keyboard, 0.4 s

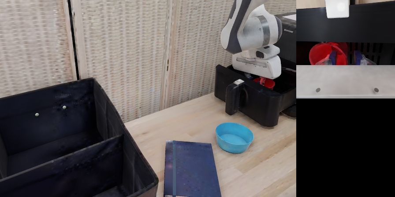R 418 449 903, 24 97 -8, -43 18 88, 37. Camera 551, 1 50 87, 100 -2 0

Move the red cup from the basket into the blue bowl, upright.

> x1
